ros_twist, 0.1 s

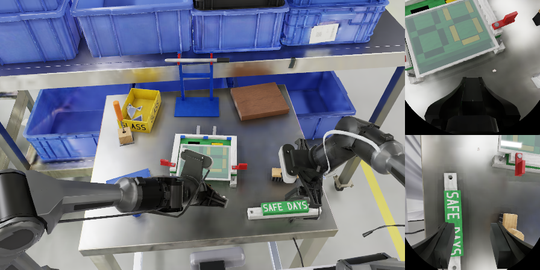R 212 -203 77, 15 36 -92, 99 -5 14, 45. L 240 -5 43, 51 -32 -80, -50 -87 2, 0. Camera -196 19 736, 67 -4 -75, -7 -100 -2

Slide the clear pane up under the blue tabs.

right_twist: {linear: {x: 0.003, y: -0.013, z: -0.040}, angular: {x: -0.13, y: 0.05, z: 0.03}}
right_gripper: {position: 0.044}
left_twist: {linear: {x: -0.001, y: -0.002, z: -0.010}, angular: {x: -0.02, y: 0.02, z: 0.01}}
left_gripper: {position: 0.000}
